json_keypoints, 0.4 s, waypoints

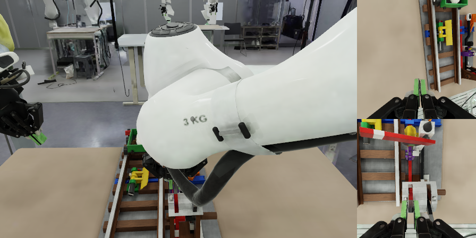R 355 -20 181, 25 1 -97, 6 -100 0, 9. L 450 314 239, 21 -40 -89, -1 -91 41, 0. Camera -108 -34 557, 90 1 -43, 1 -100 -1
{"right": {"points": [325.2, -21.6, 297.6, 354.3, -5.6, 181.4, 356.1, -34.1, 181.5]}, "left": {"points": [425.8, 362.1, 345.6, 450.3, 304.6, 242.6, 450.6, 322.9, 234.4]}}

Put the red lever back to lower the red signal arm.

{"right": {"points": [389.6, -17.0, 297.4, 383.2, -7.8, 177.5, 384.6, -27.8, 177.5]}, "left": {"points": [425.9, 362.1, 345.5, 450.3, 304.6, 242.6, 450.6, 322.9, 234.4]}}
